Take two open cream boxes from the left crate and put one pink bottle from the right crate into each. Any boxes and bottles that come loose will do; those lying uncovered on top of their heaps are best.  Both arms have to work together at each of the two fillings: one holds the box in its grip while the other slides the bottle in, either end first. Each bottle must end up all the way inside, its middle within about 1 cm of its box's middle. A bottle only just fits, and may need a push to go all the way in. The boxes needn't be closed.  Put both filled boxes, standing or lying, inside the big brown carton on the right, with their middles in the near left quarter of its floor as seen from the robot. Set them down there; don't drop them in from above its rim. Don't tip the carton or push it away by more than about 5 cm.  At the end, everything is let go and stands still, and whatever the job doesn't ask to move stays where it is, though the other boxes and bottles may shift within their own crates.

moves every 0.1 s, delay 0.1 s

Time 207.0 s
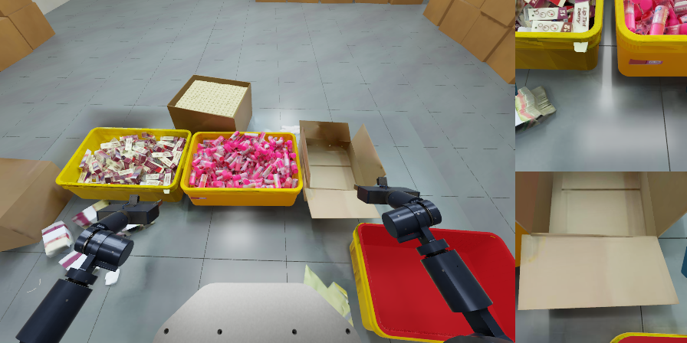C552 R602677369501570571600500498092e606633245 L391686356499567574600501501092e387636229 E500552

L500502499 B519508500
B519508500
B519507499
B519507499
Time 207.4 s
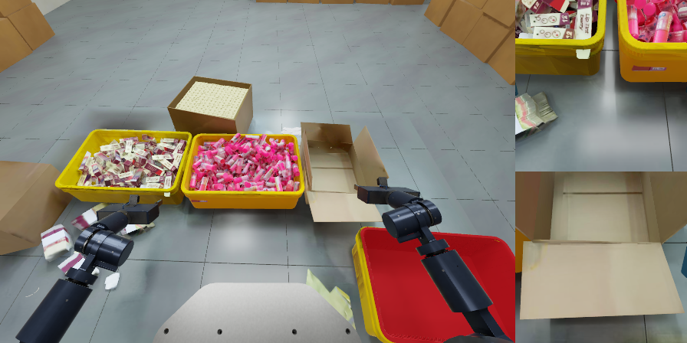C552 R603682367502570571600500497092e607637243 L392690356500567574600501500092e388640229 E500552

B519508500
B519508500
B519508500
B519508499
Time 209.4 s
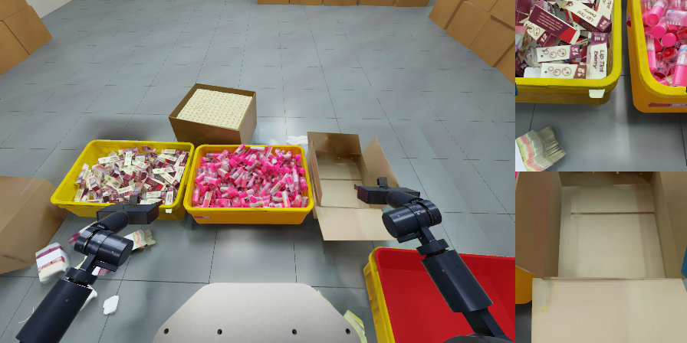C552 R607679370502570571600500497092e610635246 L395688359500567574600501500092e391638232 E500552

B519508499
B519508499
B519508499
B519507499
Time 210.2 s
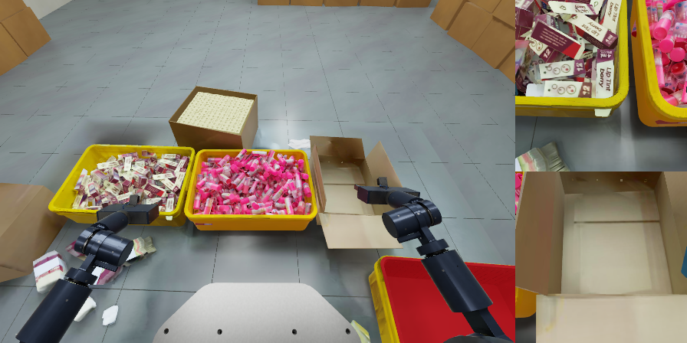C552 R610680372501570571600500498092e616635248 L399688357498567574600501502092e397638230 E500552

B519508499
B519508499
B519508499
B519508499
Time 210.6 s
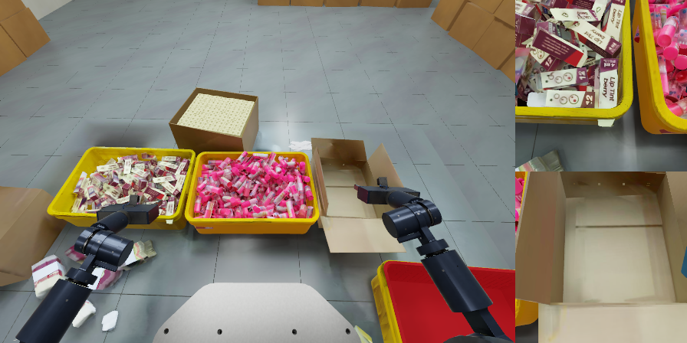C553 R606676368502570571600500497092e610632244 L395685356499567574600501500092e391635229 E500552

B519508499
B519508500
B519508500
B519508499
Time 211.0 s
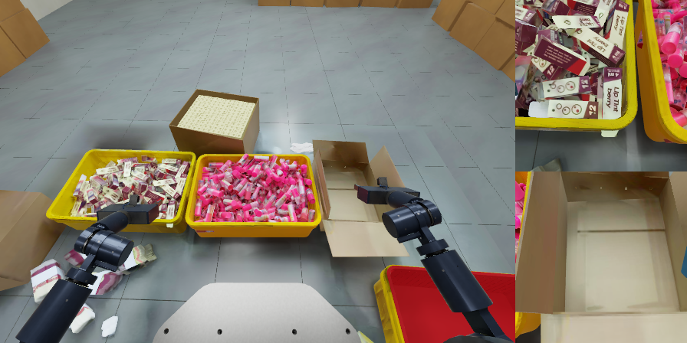C551 R608679372502570571600500496092e611635248 L396688362500567574600501499092e392638235 E500552

B519508499
B519508499
B519507499
B519507499
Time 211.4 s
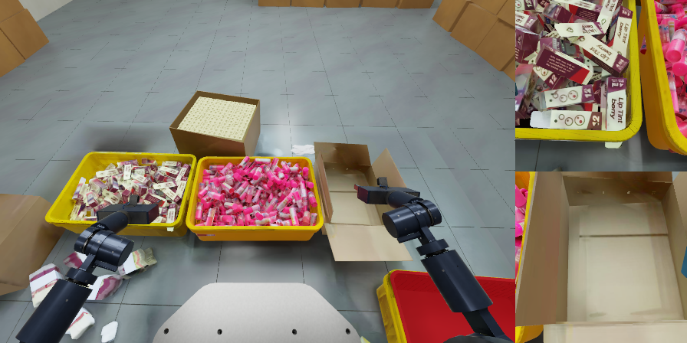C552 R605678371502570571600500497092e608634246 L393687360500567574600501500092e389637233 E500552

B519507499
B519508499
B519508499
B519508499
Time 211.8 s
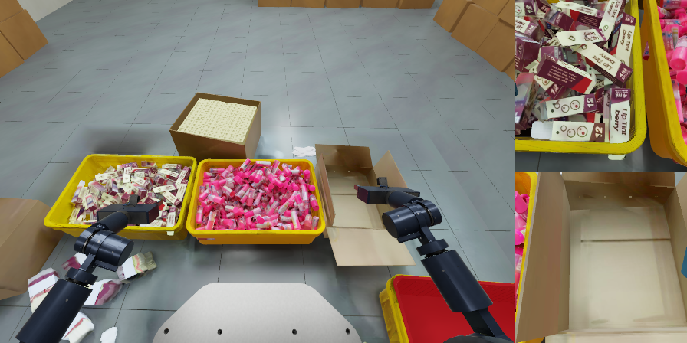C552 R603678373502570571600500497092e606633249 L391686361500567574600501500092e387636234 E500552

B519508499
B519508499
B519508499
B519508500
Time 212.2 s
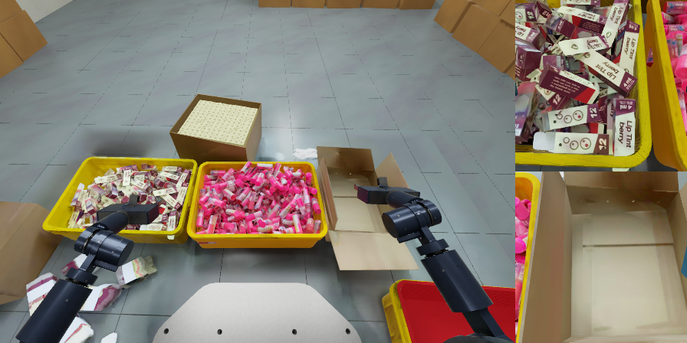C552 R607680370502570571600500497092e610635246 L395688359500567574600501500092e391638232 E500552

B519508499
B519508499
B519508499
B519508499
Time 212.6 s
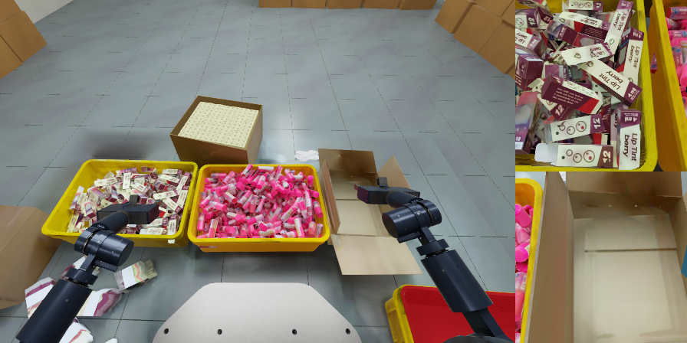C552 R608679371502570571600500497092e611634247 L396687359499567574600501500092e393637232 E500552

B519508499
B519507499
B519507499
B519507499
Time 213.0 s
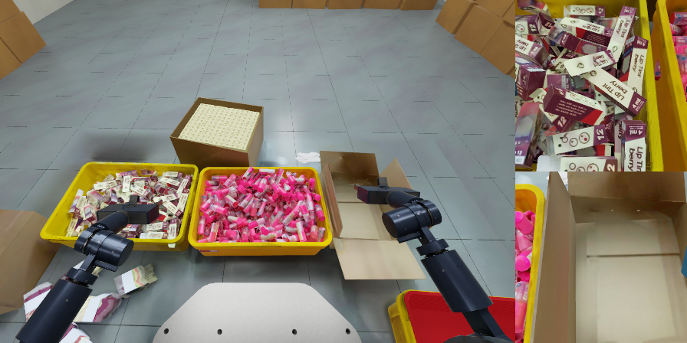C551 R605677371503570571600500495092e606632247 L393685363501567574600501499092e387635236 E500552

B519508499
B519508500
B519508499
B519508499
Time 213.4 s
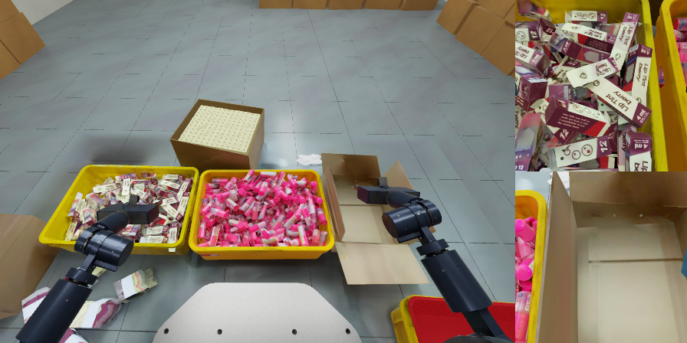C552 R608679370503570571600500496092e610634246 L397687361500567574600501499092e391637234 E500552

B519508499
B519508499
B519508500
B519508499
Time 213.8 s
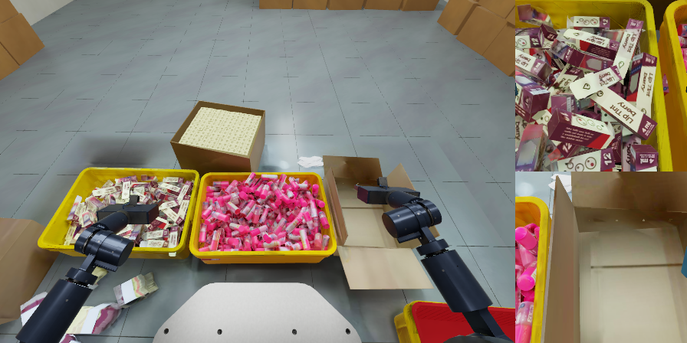C552 R611678372502570571600500497092e615633248 L399686360499567574600501500092e396636233 E500552

B519508499
B519508499
B519508499
B519507499
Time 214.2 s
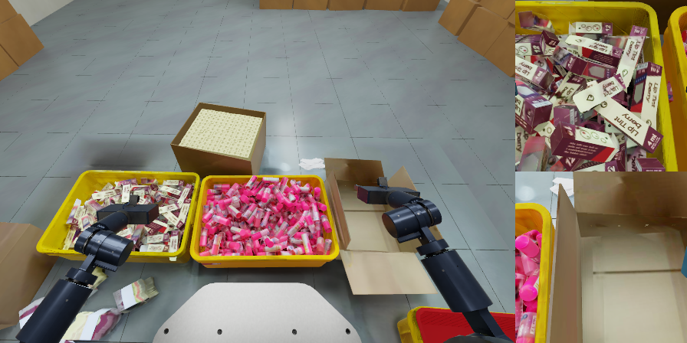C552 R607679369502570571600500497092e610634245 L396687358500567574600501500092e391637231 E500552

B519507499
B519507500
B518508499
B519508499
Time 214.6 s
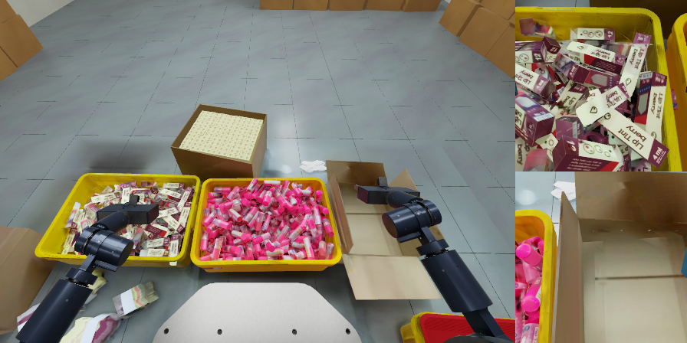C552 R607676374501570571600500498092e611632250 L395685361499567574600501501092e392635234 E500552

B519508499
B519508499
B519508499
B519508500
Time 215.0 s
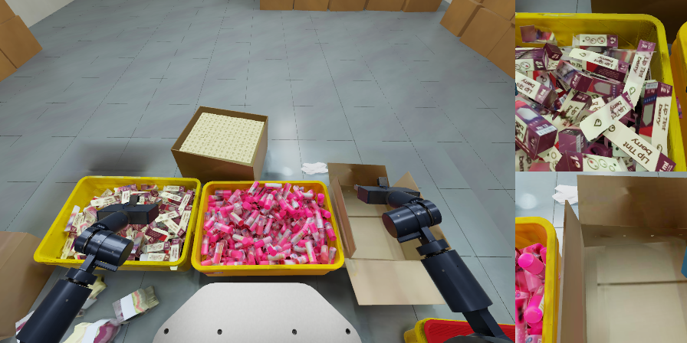C553 R609678369503570571600500496092e611633245 L397686359500567574600501499092e392636232 E500552

B519508499
B519508499
B519508499
B519508499
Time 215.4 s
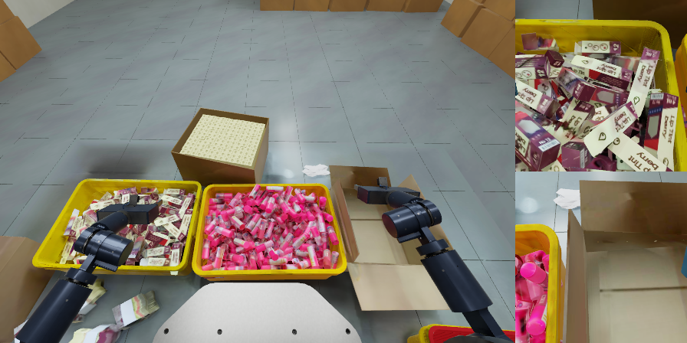C552 R612679372502570571600500496092e614634248 L400687362500567574600501500092e395637235 E500552

B519508499
B519508499
B514506500
B509504500
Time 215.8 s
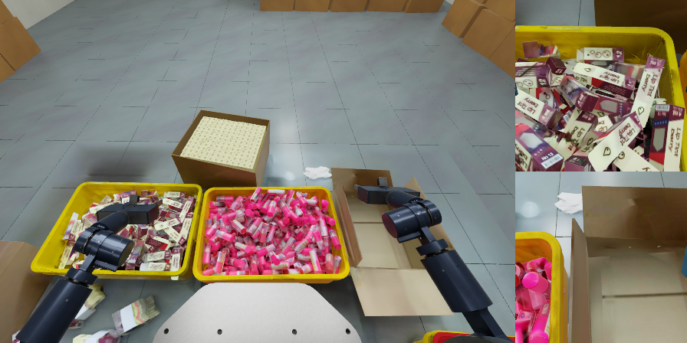C551 R607676376501570571600500499092e613631252 L396684361498567574600501502092e394634234 E500552

B505502500
hold
hold
hold
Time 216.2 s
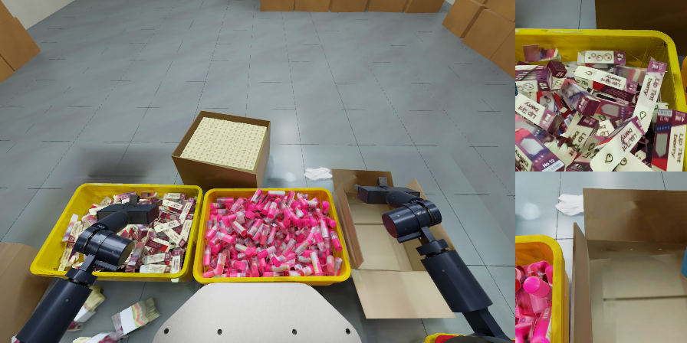C552 R607679368502570571600500497092e610635244 L395688357500567574600501500092e391638230 E500552

hold
Re500500500
R498501500500501502500e500500501
R496503500499502504500e500499502
R495503500499503505500e500499503
R494504501499505507500e499499503
R492506501498506508500e499499504
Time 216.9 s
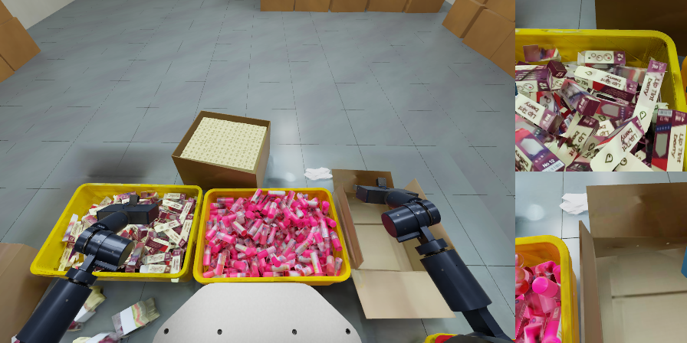C552 R605681367500571570599508491092e610635244 L395688357500567574600501500092e391638230 E500552

R490507500497507510500e499499505
R489508500497507511500e499499505
R488508500497508512500e500499505
R487509500496510514500e500498506
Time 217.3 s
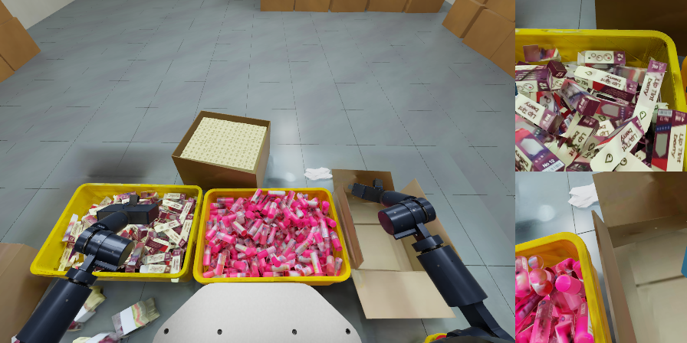C552 R600685367496574567595525479092e609634247 L395688357500567574600501500092e391638230 E500552

R486509500496511515500e499498506
R485509499495512515500e499498506
R485510499494512515500e499498507
R484511499494513516500e498498507
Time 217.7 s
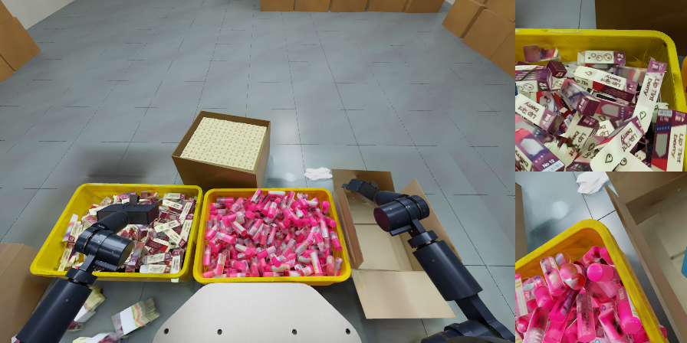C552 R594689367490577563581543460092e609633250 L395688357500567574600501500092e391638230 E500552

R483511498494515517500e498498507
R483510498493515517500e499497508
R483510498492516517500e499497509
R483510498491517518500e499496509
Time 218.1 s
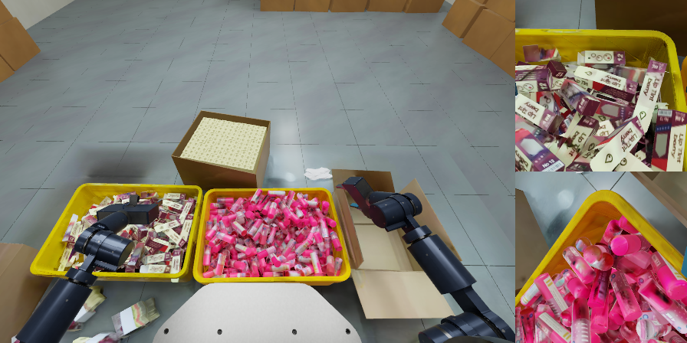C552 R586694366483580557554556437092e608632253 L395688357500567574600501500092e391638230 E500552

R483510497491517518500e499496509
R483509497490518518500e498496509
R483509496489519517500e498496510
R483508496489519517500e498496509
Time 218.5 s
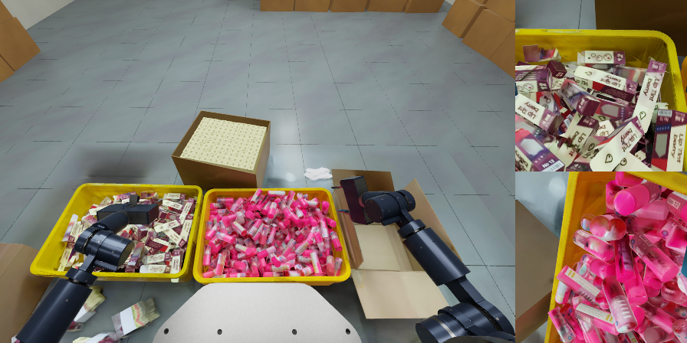C552 R579698365476583550516555418092e608630257 L395688357500567574600501500092e391638230 E500552

R484508496488519516500e498496509
R484508495488521516500e499495510
R484507495488521516500e499496508
R486506495487520515500e498495510
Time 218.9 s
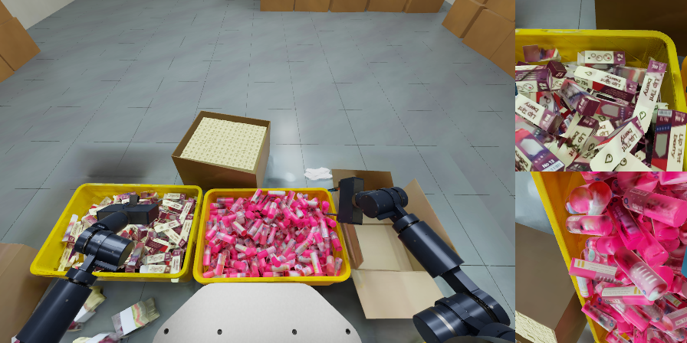C552 R572702363470585543476537410092e607629261 L395688357500567574600501500092e391638230 E500552

R486505496487520514500e498495510
R486505496487521514500e498495509
R487505495486521513500e498495509
R488504495486520513500e498494510
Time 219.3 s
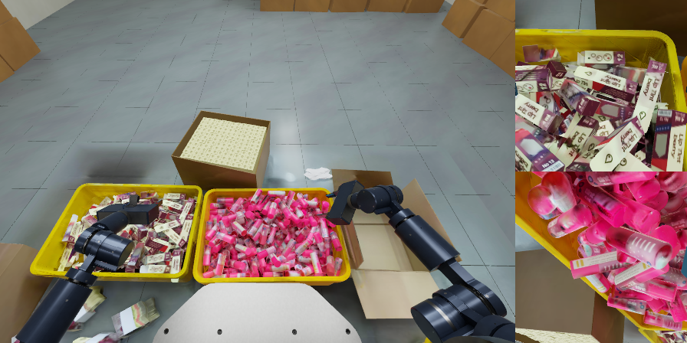C552 R567704361465586537446513417092e606627265 L395688357500567574600501500092e391638230 E500552

R488503496486520512500e499495509
R489502496486520511500e499495508
R490502496487520511500e499495507
R491502497487519510500e499495507
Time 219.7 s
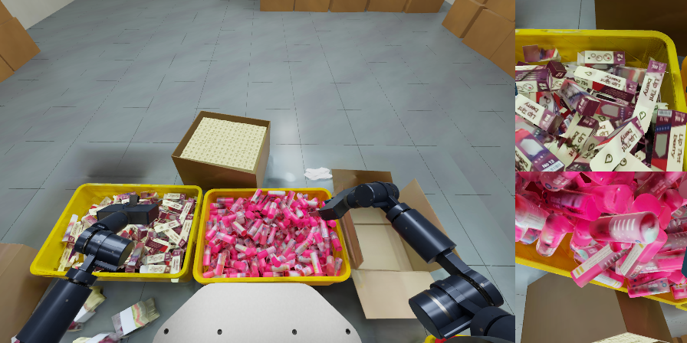C552 R561706358459586530420482443092e606624269 L395688357500567574600501500092e391638230 E500552

R492501497487518509500e498495508
R492500497487518508500e498495507
R493500497488517507500e499496506
R493500498489516507500e499496506
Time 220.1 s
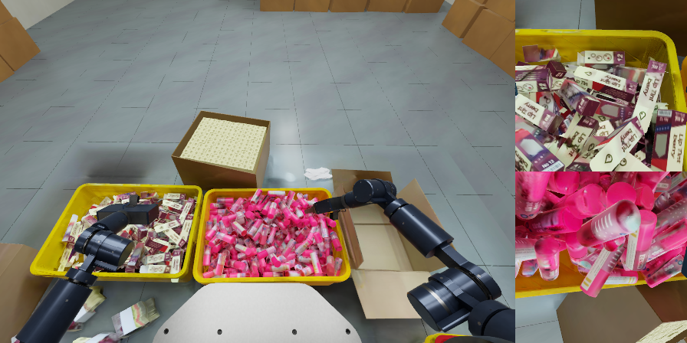C552 R558707357456586525412464469092e605623272 L395688357500567574600501500092e391638230 E500552

R494500498489515507500e499496506
R495500498490514506500e499496505
R495499498491513505500e499497504
R496500498491511504500e499496504
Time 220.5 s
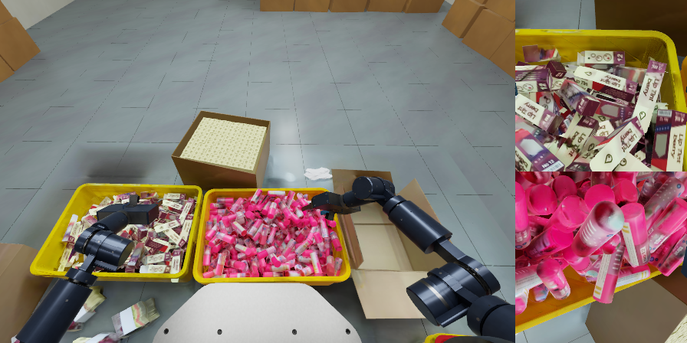C552 R556707356453585522413451500092e605621274 L395688357500567574600501500092e391638230 E500552

R497500499492510504500e499496505
R497499500494509504500e500498502
R498499499495507503500e500499502
R498499499496506502500e500498502
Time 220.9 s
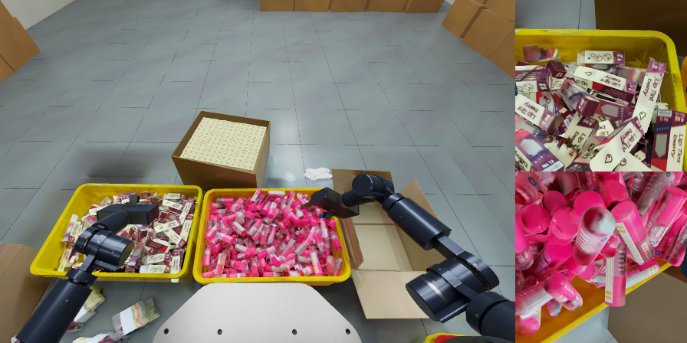C552 R555707356451585520417447517092e604620275 L395688357500567574600501500092e391638230 E500552

R498499500497504501500e499499502
Re499499502
Re500499501
hold
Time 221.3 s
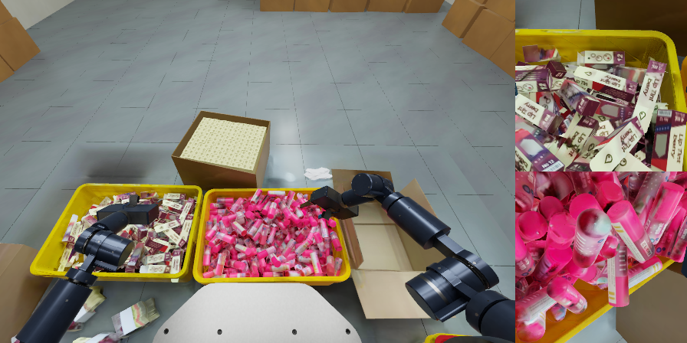C552 R554707356450585519418447521092e604619276 L395688357500567574600501500092e391638230 E500552

hold
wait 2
L495501499499497499500e500500501
L483502495495489494500e501500505
L470504490492480489500e503499509
